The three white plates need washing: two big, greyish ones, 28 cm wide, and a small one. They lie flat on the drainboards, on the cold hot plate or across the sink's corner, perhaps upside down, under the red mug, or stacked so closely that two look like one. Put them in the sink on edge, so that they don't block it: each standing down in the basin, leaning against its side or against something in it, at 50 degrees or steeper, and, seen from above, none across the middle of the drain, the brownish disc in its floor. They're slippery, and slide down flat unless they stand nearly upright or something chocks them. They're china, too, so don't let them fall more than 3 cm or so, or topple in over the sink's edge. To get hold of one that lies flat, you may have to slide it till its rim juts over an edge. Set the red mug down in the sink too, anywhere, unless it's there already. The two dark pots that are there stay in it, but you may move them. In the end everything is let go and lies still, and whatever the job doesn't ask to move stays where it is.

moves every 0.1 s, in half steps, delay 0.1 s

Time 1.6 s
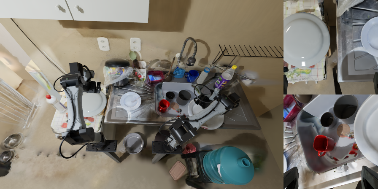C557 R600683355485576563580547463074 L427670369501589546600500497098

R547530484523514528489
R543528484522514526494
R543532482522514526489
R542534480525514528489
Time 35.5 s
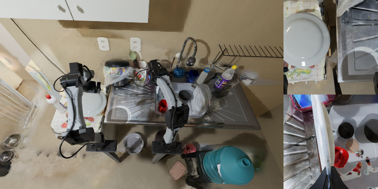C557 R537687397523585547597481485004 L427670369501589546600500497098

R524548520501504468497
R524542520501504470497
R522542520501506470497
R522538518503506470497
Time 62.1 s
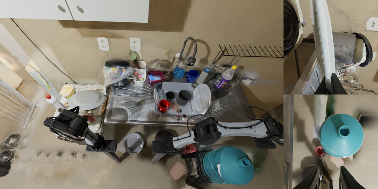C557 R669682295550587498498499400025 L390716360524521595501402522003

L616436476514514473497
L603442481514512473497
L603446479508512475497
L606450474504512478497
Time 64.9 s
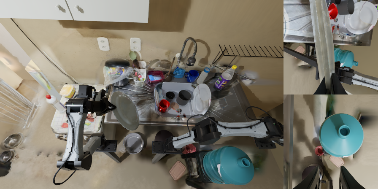C557 R669682295549587498498499400025 L468671337567567531567427512004

L479504530519504532497
L483506532521506532497
L487504531523510534497
L489502533523512534497
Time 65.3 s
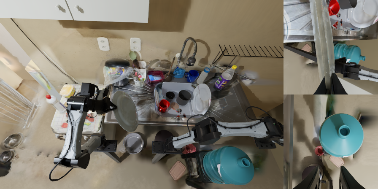C557 R669682295549587498498499400025 L469671337566570527572431503003

L483504534521506530497
L477506534520498526497
L471508535518492524497
L471508535518490524497
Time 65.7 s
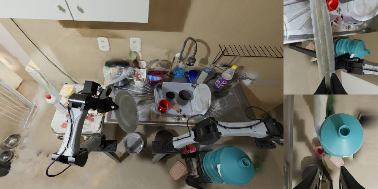C557 R669682295549587498498499400025 L471670337566572523574433496003

L473508535516490523497
L473508535516490523497
L475506532516490521497
L477504532516492519497
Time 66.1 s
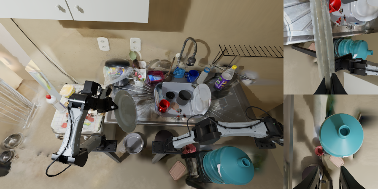C557 R669682295549587498498499400025 L470670337564573524576435495003

L480504528513492515497
L484502524511494511497
L487502517507494509497
L493502511505496506497
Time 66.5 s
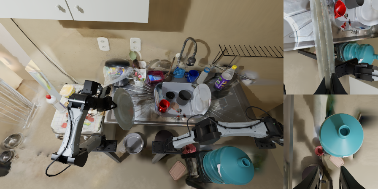C557 R669682295549587498498499400025 L468671340559576529580440494003

L496502504
hold
hold
hold
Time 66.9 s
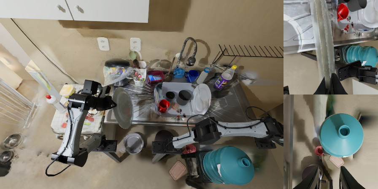C557 R669682295549587498498499400025 L468671341557576531581442493003

L512498499505514506497
L524494502509528513497
L535490505514538519497
L537490509518542522497
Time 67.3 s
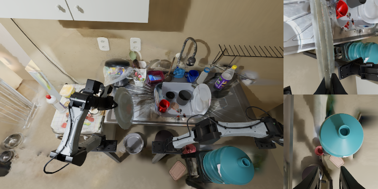C557 R669682295549587498498499400025 L470670341557578528582445485003

L535494509520542524497
L535498511522542524497
L537498515524542524497
L540500519526542524497
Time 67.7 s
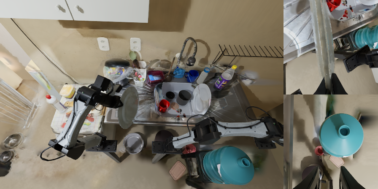C557 R669682295549587498498499400025 L478669341555581520580455461003

L546500522528542524497
L550500526530542523497
L557502527530544521497
L561502529530544521497
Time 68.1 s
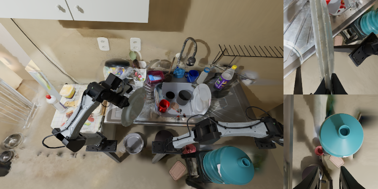C557 R669682295549587498498499400025 L488670342551585515572467438003

L567504530532542521497
L571506532532542521497
L575508529534542519497
L575508529534542519497
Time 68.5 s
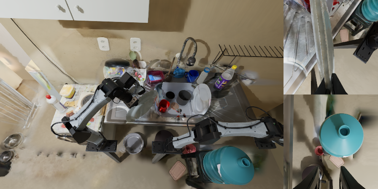C557 R669682295549587498498499400025 L499671343548587511558478421003

L549506528529528513497
L548504524529526513497
L552506523529528513497
L546504522527524514497
